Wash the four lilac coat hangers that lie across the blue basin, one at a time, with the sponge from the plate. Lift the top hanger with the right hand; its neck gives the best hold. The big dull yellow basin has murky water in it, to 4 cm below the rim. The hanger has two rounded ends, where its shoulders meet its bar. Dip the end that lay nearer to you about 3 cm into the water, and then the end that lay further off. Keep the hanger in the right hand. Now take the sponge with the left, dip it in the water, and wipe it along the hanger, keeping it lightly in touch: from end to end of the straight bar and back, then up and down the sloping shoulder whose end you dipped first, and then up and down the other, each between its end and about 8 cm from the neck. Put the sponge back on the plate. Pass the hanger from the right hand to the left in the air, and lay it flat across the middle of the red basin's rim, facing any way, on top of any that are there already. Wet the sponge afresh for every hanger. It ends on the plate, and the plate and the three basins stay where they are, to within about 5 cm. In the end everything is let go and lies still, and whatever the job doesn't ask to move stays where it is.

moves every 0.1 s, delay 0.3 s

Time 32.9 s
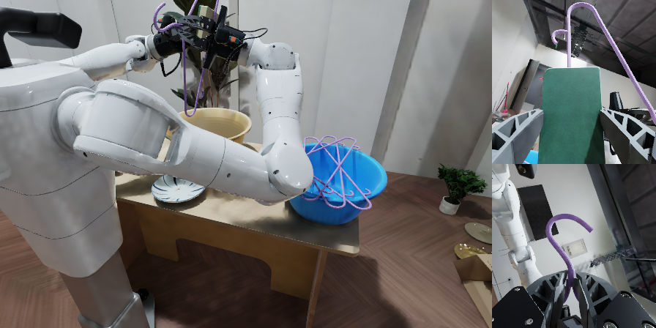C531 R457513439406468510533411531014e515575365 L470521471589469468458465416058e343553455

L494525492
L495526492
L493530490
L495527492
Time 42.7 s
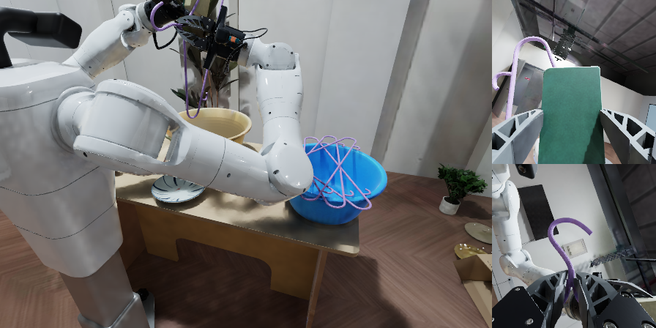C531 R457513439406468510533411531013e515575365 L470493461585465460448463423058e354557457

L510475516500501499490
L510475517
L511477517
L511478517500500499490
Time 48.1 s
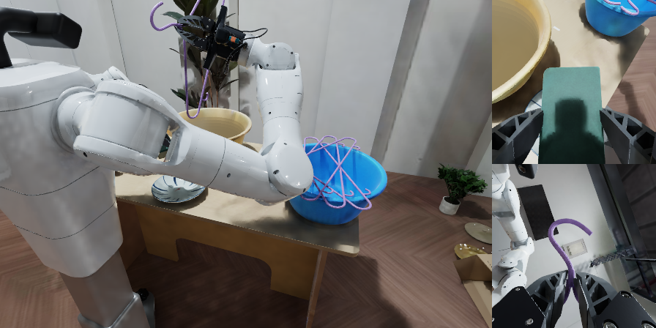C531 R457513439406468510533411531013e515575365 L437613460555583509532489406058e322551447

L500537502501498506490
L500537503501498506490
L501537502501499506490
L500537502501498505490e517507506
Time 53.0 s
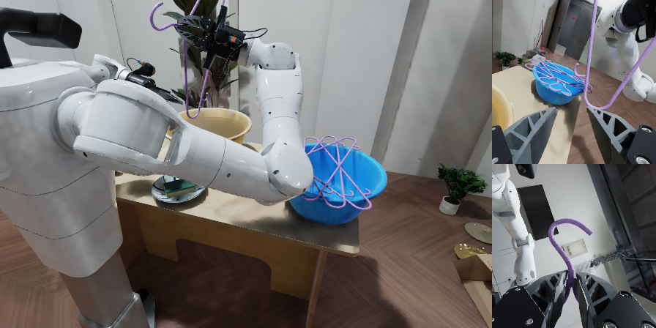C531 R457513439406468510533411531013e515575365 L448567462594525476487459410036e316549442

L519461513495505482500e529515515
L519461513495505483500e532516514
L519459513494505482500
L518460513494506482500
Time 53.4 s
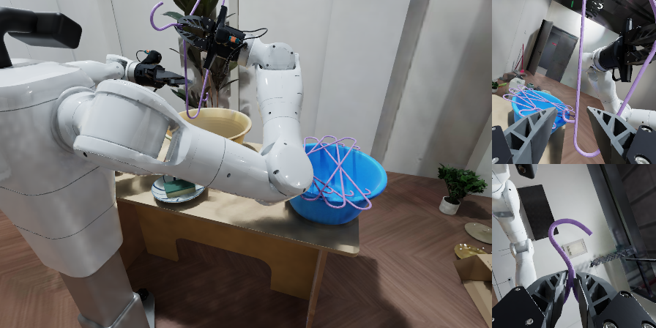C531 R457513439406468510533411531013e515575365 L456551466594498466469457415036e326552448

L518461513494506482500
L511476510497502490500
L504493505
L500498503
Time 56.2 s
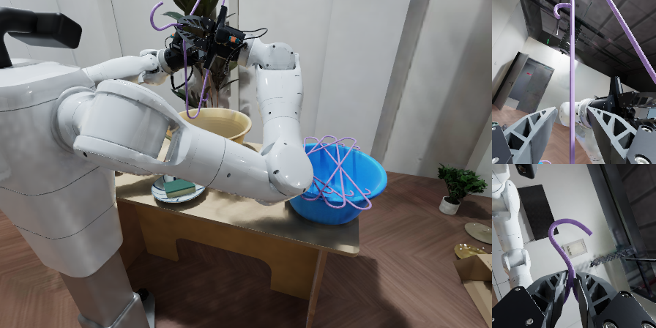C531 R457513439406468510533411531013e515575365 L478526466585466460449461424036e351558456

L500501499500500500495
L500501499500500500495
L500501500500500500495
hold
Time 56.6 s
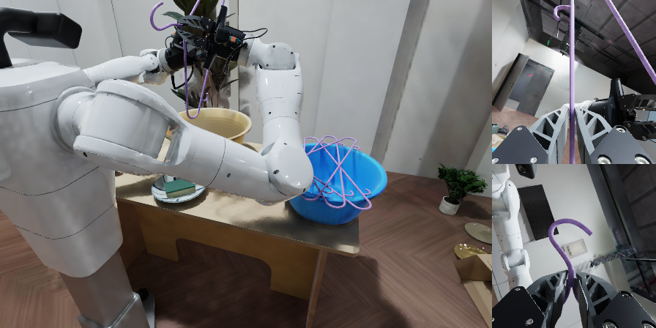C531 R457513439406468510533411531013e515575365 L478526466585465461449460424006e351559456

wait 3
R500500500500500500532
R500500500500500500532
R500500500500500500525
R500500500500500500506
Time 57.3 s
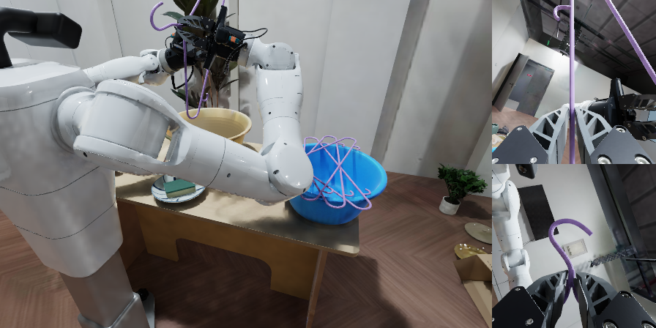C531 R457513439406468510533411531016e515575365 L478526466585465461449461424006e351559456

hold
hold
hold
hold
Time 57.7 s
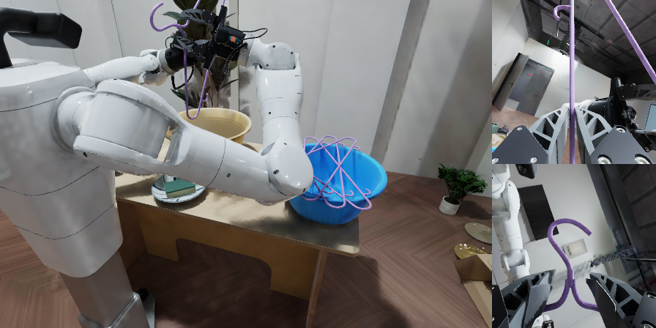C531 R457513439406468510533411531044e515575364 L478526466585465461449460424006e350559456

hold
R514506500499501499500 L488500508
R528512499498502498500 L477501515500500501495
R530512500497503498500 L476501518
R524513503494504496500 L476506516501498503495
R521515505492506494500 L472511516501497506495
R519514504492507494500 L472513516501497506495
R517515504491507494500e510483478 L474517512502497508495
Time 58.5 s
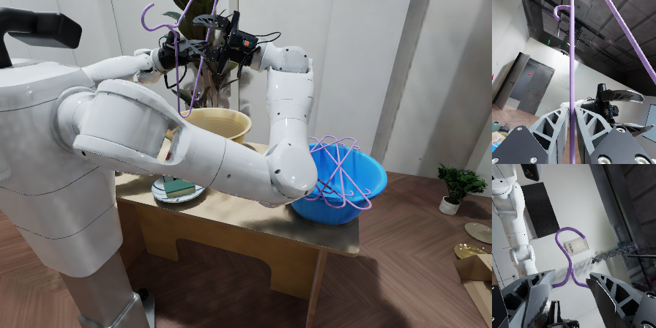C531 R465517439405472513531411533044e517573361 L470527471586466461450460424006e346558455

R515516505490508493500e510481478 L475522511502496510495
R514515506490508493500 L475521512502496510495e477501491
R513514505491507493500 L475522511502496510495e479501490
R514516505490507493500 L473520512501495509495
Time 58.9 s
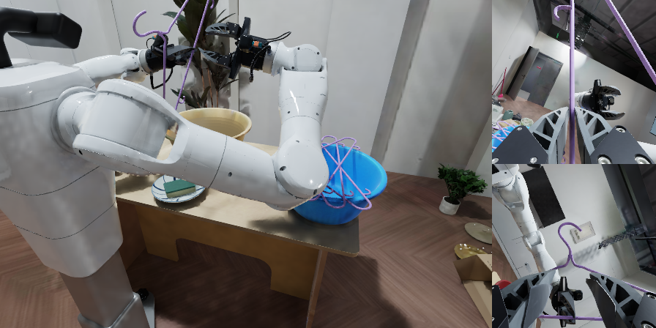C531 R473523440405482525528413541044e520569354 L459533477591476465458456421006e337556453

R514514504490507493500 L474520511502495509495
R514514504491507493500e505482486 L474522510502496510495
R514514505491507492500e505482488 L473522510502496511495
R514515505490507492500 L473519511502496510495
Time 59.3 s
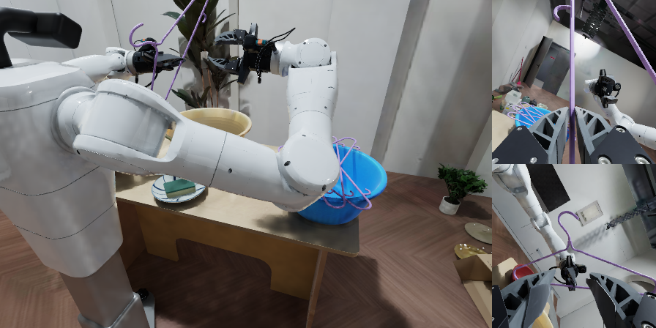C531 R479529443408497538524418552044e522563348 L447543483595491472471453417006e327555449

R514513504491507493500 L473519510502496510495
R515514504490507493500 L472520510501495510495
R514514504491507493500 L473519510501495510495
R514513504491507493500 L473519510502496510495
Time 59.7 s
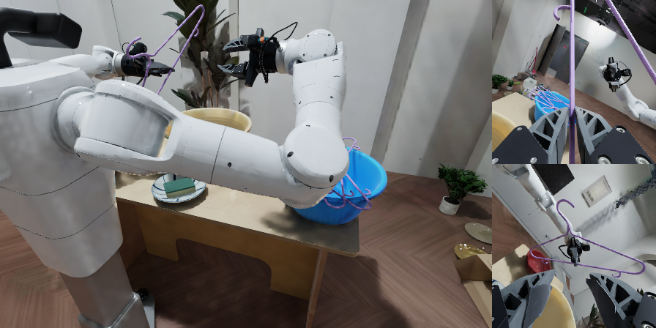C531 R484534445411510545522422559044e523558344 L438551487597505477482452414006e320553445

R514513504491507493500 L472518510502496510495
R514513504491507493500 L471517511502495511495
R514513504491507493500 L471517511502495511495
R514513504491507493500e502489500 L471517510502495510495e490500490
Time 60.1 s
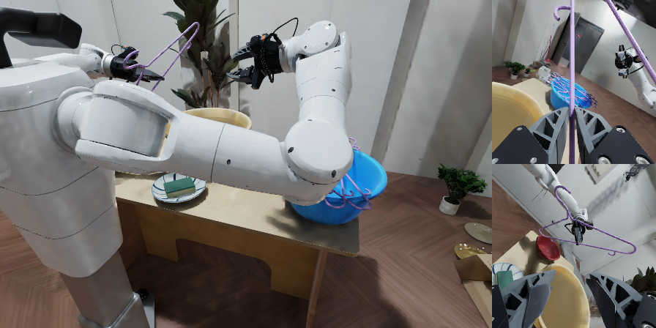C531 R489540447418525552521429567044e524555343 L427559492597519483494452412006e314551441

R514513504491507494500e502489501 L471517509502495510495e490500490
R515513505491507493500 L471516509501495510495
R515512504490507493500 L471516509501496511495
R513511504491507494500 L470516510502496511495
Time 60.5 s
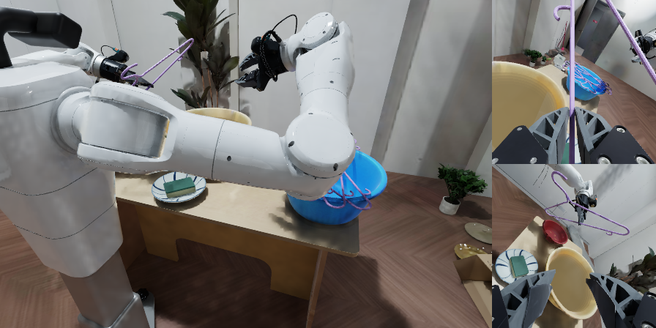C531 R495546449427539555522436574044e524552343 L415566496593535491508455411006e310549437

R513512505491506494500 L470516511502495510495
R513514505491506493500 L470517511502495510495
R513513505491506493500e501491507 L471518510502495510495
R514513504491507494500e501489506 L471518510501495510495
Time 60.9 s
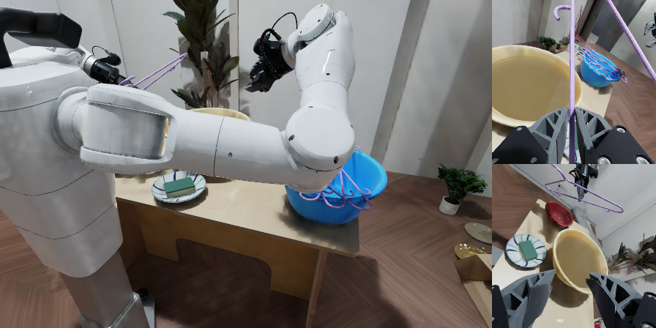C531 R501552450437554556524445580044e525550345 L403573500587549498520460411006e307548434

R517514504491507493500 L471518511501495510495
R517514504491506493500 L472518511501496510495
R515514505491506494500 L471519511501496510495
R515515506491507494500 L472519511502495509495
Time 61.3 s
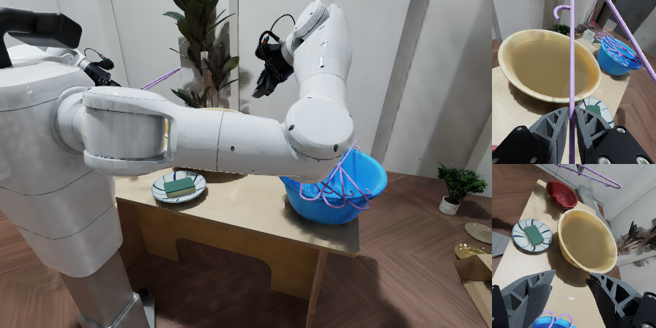C531 R509559452450569553528455585044e525548349 L390582506578563506534467412006e305547431

R516515505490507494500e500488511 L472519511502495509495
R516516505490506494500e499486511 L472521511501496509495
R520515505491507493500 L473522511500496508495
R519516505491507493500 L473521512501496508495
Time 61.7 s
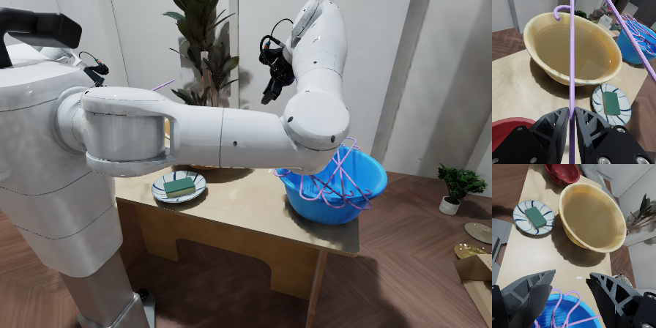C531 R515566454462579547533464587044e525546354 L378590510568572513543475413006e304546430

R518516505490507493500 L474522511501497508495
R518517505490506493500 L475523511501497508495
R519516505491506493500 L475524511501496508495
R521517505491507494500 L475525512501496507495
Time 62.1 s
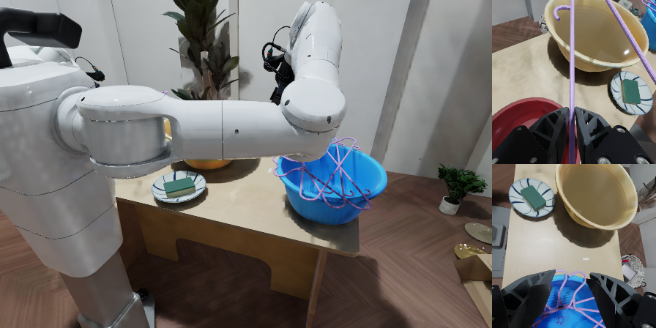C531 R524573456475589539539473588044e524542359 L367598515558580517550482415006e304546430

R520517505490507494500 L475525512500497507495
R521517504490507493500 L475526512500497507495
R521516505490507493500 L476525512501497507495
R519516504491507494500 L477524510501497507495
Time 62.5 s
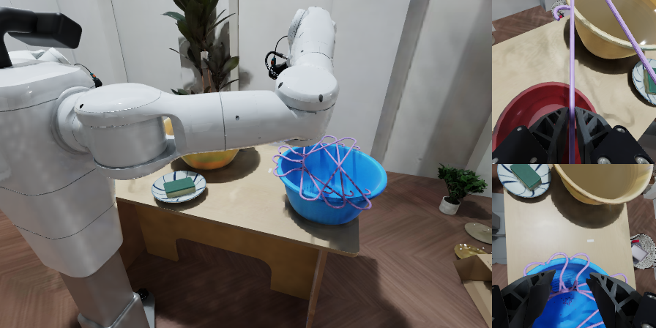C531 R531579458485594530544479587044e523539365 L359606520550584521555488417006e304547430

R516513503492506494500 L481520508500498505495
R512511502494504495500 L485516507500498504495
R507506502496502497500 L491510504
R506505502497502498500e494489509 L493508503500499502495
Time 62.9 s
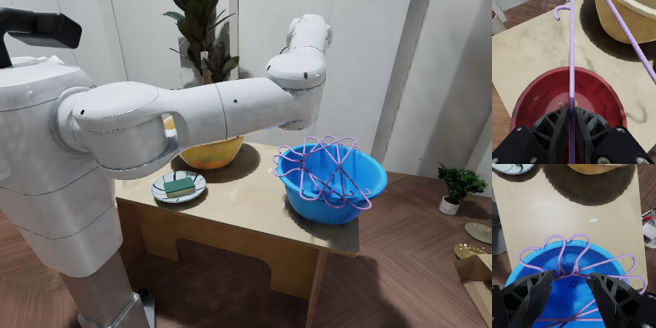C531 R540587459497598517552487584044e520535374 L349616525540588524559495420006e306548432

R506504502497502498500e494488509 L492508503500499503495
R509503500497503497500 L491509503
R506503501498502498500 L493508502500499502495
R505504501498502498500 L494507502
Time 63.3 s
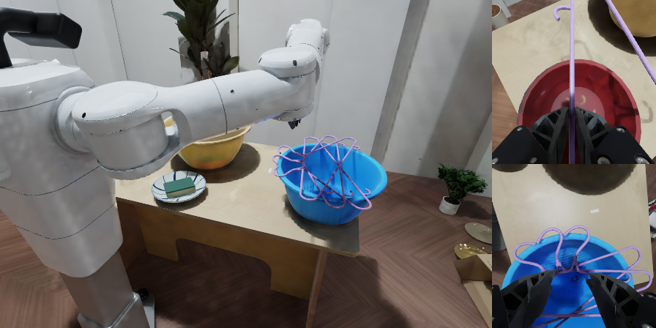C531 R542589460501599512554489583044e517533378 L346619527537589525561497421006e307549434

R504505501497501499500 L495506502500500502495
R504505500497501499500e493492509 L494506502
R504505500497502498500e494490508 L494506501500499502495
R506501499498501497500 L496505500
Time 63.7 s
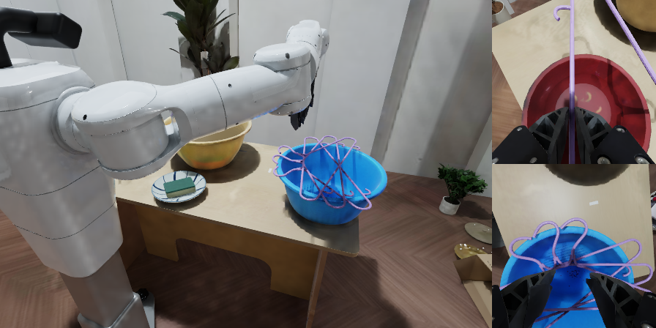C531 R544590461503599510556490582044e516531381 L344621528535590526562499421006e308550434

R502499500 L499503499
hold
hold
hold
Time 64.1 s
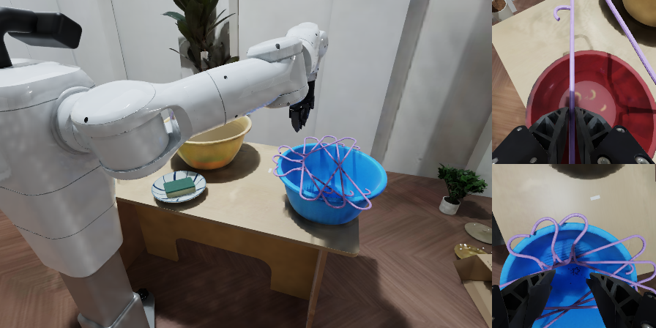C531 R546592461505600507557491582044e514529384 L342623529533591527562500422006e308550435

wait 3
R501515501499500501484 L500513501500497500495
R501529502498500503484 L499527502500494500495
R501539502497500503491 L499533501499495500495
R501538502497501503500 L499531501500496500495
R500537502497501502500 L499525501500497500495
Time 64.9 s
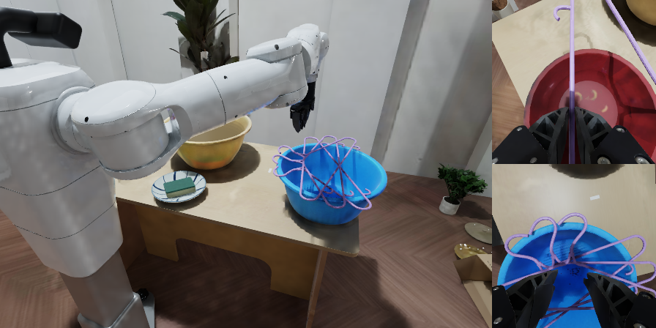C531 R546594461504600507557492582034e513531385 L342626529532591528565500424006e308551435

R501537502498500502500 L499520499
R499531501 L499512501
R500526499 L499508500
R499516500e496504506 L499503501
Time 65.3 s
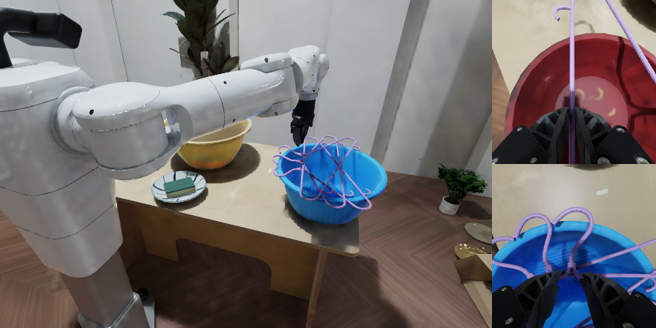C531 R547609462501600503557497582029e511538390 L342638530531591529568500427006e310555436

R499511500e496501505
R503504499498500498472 L499499500500500500519
R501501500499500499472 L500499500500500500519
R499501500500500500485 L500499500500500500514
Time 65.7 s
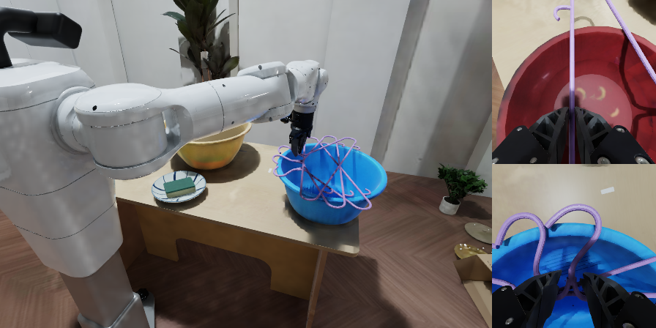C531 R546617462499600503557498582029e509542393 L342641530531591529569500427006e311556437

R500501499500500500487
R500501499500500500487
R500501499500500500487
hold
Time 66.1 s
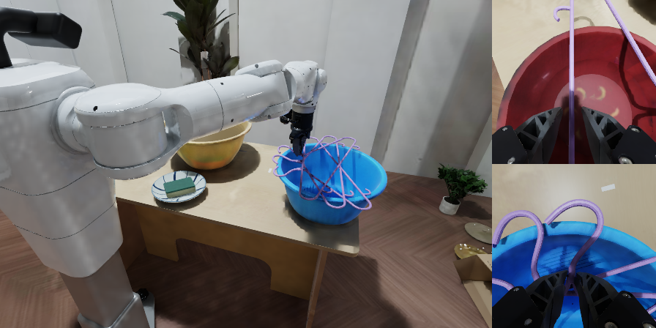C531 R547618463500600502557498582015e508542394 L342641530531591529569500427023e311556437

hold
hold
L500493500
L500486500
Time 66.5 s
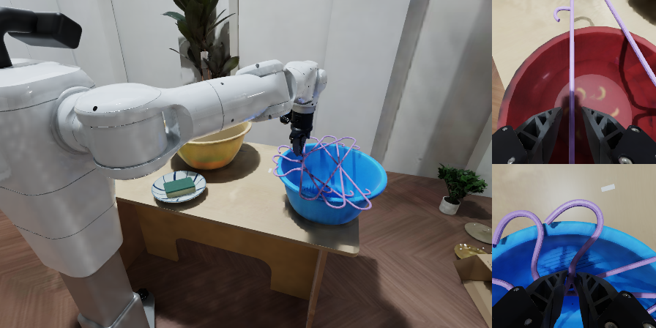C531 R547618463500600503557498582015e508541394 L342641530531591529569500427023e311555436

R500492499 L499477500
R500484499 L499472500
R499472503 L498468500
R497465506502500500490 L498468498
R493463509504501500490 L497468497
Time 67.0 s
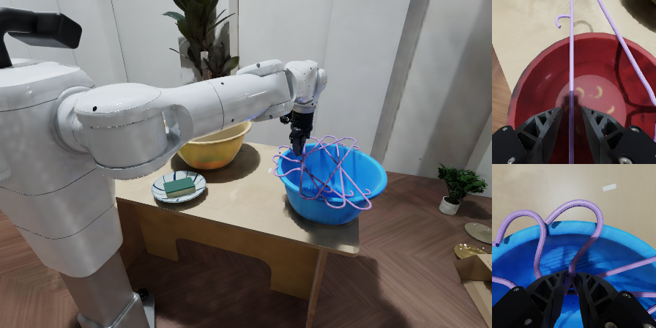C531 R547616462500600502557499582014e509540393 L341635529530591528569500427023e309553435

R491463511505501501490 L496468497
R487466514506500501490 L496468497
R483468517507500501490 L496468497
R480470518508500502490 L497468497
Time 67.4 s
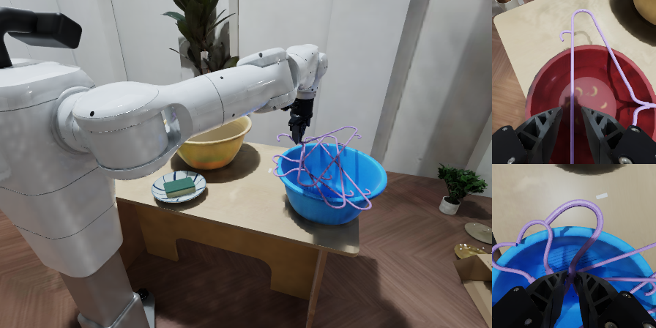C531 R544603464499600505558497581014e510534391 L339621527530591528569500427023e306549432

R480471519508500502490e500480493 L497468497
R480471519508500502490e499480494 L498480499
R482471517508500500490 L500492502
R480472518508500501490
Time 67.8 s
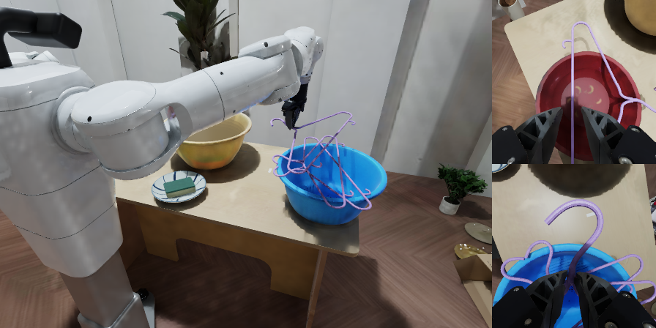C531 R538593469497599513559491580014e510529389 L337611525530591528569500427023e304547430

R480472518508501501490
R479472519509501501490
R478471519509500502490
R479471518508500502490
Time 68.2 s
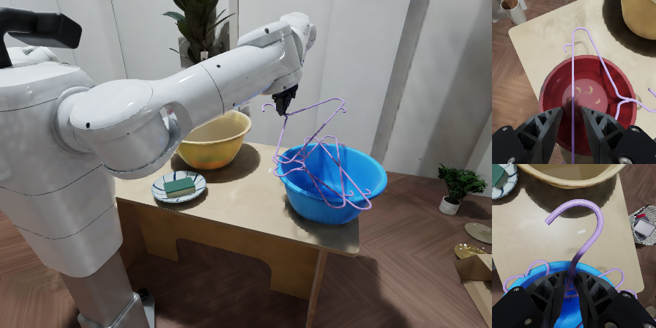C531 R531584476496597523560484578014e510523387 L337607525530591529569500427023e303546429

R479472519508500502490
R477472519508500501490
R477472519508500501490
R477471519508500502490
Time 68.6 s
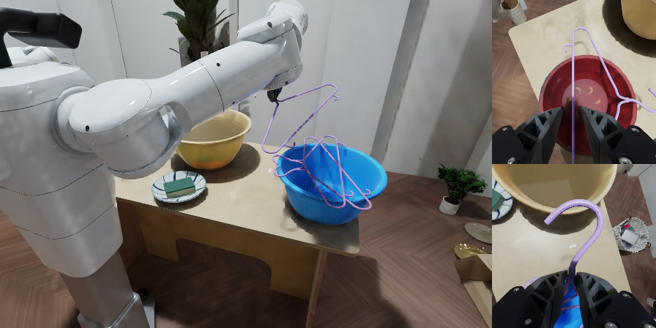C531 R522573484494594535562477575014e510520385 L337607525530591529569500427023e303546429

R477471519508500502490
R479473517508500501490
R481477515507500501490
R485481512505500501490
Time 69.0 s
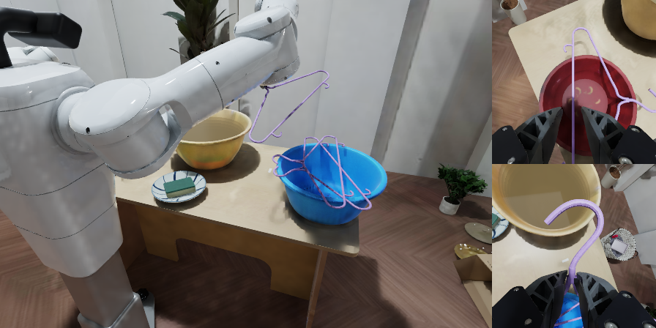C531 R514563490492589544564471571014e509518386 L337607525530591529569500427023e303546429

R490488507503499501490
R492489506503499500490
R492489507504500500490
R491489507503500501490
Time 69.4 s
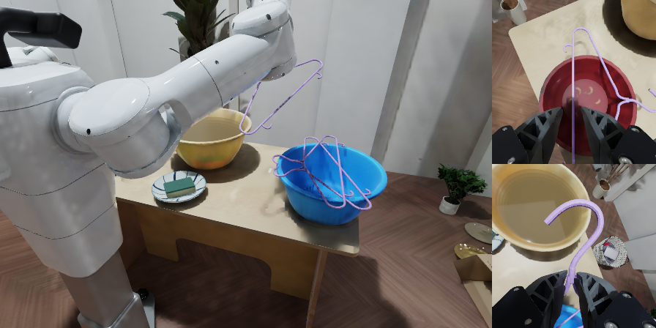C531 R509557495491586550565467569014e508517386 L337607525530591529569500427023e303546429

R492490505502500501490
R493491505502500500490
R493490506503499500490
R492491505
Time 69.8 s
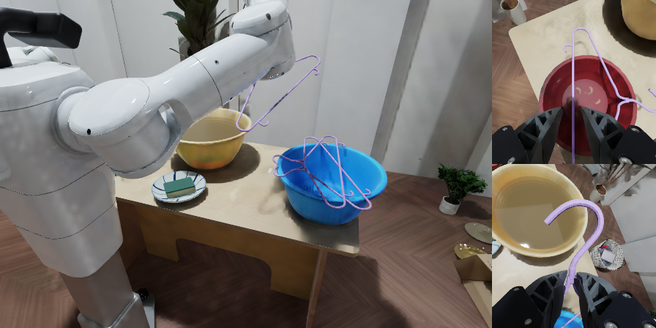C531 R507554496491585552565465567014e507516387 L337607525530591529569500427023e303546429

R493491505502500501490
R495493504
R497495502
R498496501
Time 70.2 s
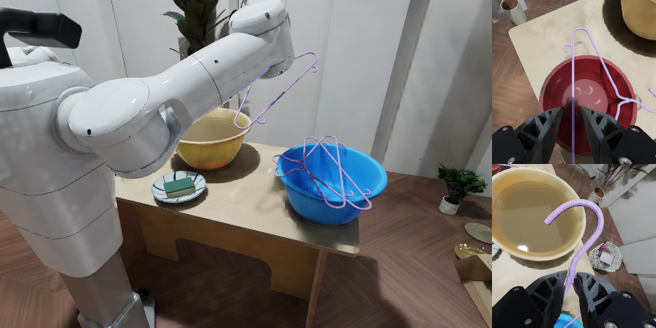C531 R505552498491584554565464567014e507516387 L337607525530591529569500427023e303546429

R498496501
R498496502
R498496502
R498497501
R499498501
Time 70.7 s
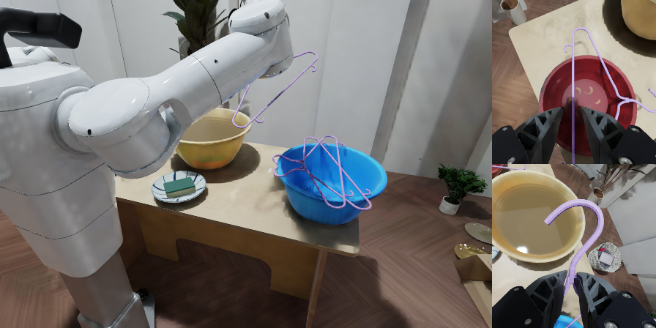C531 R505552498491583554566464566014e506516387 L337607525530591529569500427023e303546429

hold
hold
hold
hold
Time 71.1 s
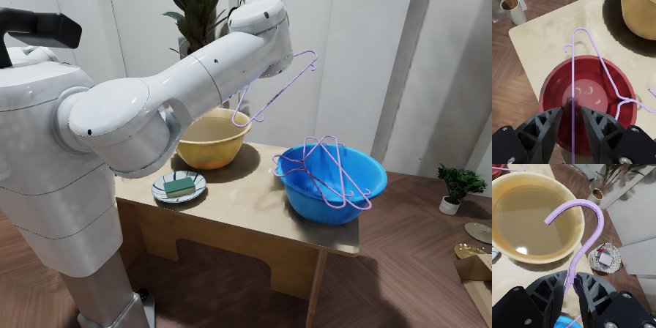C531 R505551499491583555565464566014e506516387 L337607525531591529569500427023e303546429

R489501509506500501490 L512500491500501500540
R477502519511501502490 L525500482500503500540
R473507518511501503490 L529501479500504500540
R474507519511501503490 L528502479500503500523
R474507520511501503490 L528502478500503500511
R472507520511501503490 L530502478499504500500
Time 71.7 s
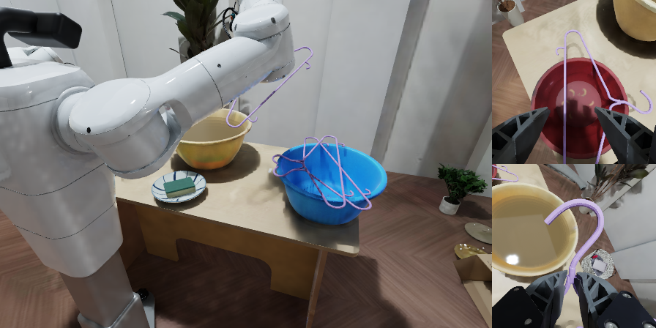C531 R498550505490575565567456560014e508519387 L345607521532590528567500426068e301546427

R472508520512501504490 L529501478499504501500
R472508520512501504490 L529501478500504501500
R472511520511501503490 L530502478500504500500
R470512521511500503490 L530504477500504500500
